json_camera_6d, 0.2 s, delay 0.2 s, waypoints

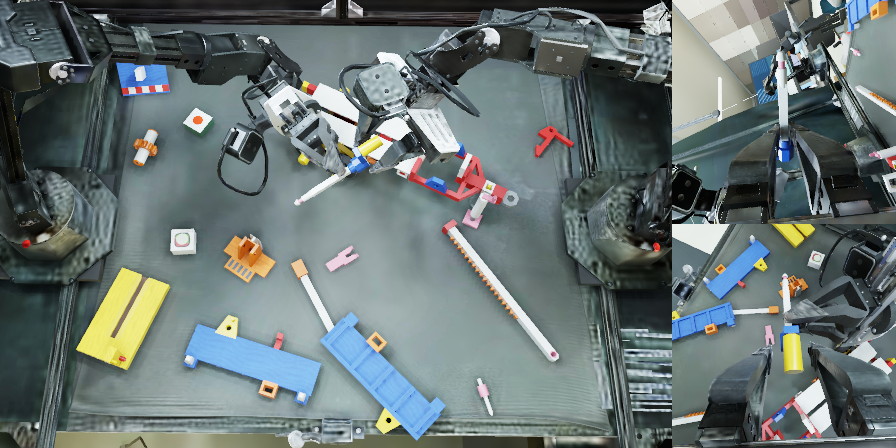R 42 -91 821, -58 54 61, -46 -83 30, 34. L 5 -71 837, 50 81 -31, 28 19 94, 8. Camera 993, 0 -35 -93
{"right": {"position": [0.042, -0.091, 0.821], "rotation": [-0.669, 0.103, -0.736, -0.460, -0.835, 0.302], "gripper": 0.034}, "left": {"position": [0.005, -0.071, 0.837], "rotation": [-0.822, 0.554, 0.132, 0.279, 0.191, 0.941], "gripper": 0.008}}

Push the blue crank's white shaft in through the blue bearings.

{"right": {"position": [0.041, -0.088, 0.825], "rotation": [-0.672, 0.107, -0.733, -0.470, -0.826, 0.310], "gripper": 0.035}, "left": {"position": [0.004, -0.070, 0.836], "rotation": [-0.824, 0.551, 0.132, 0.278, 0.189, 0.942], "gripper": 0.000}}
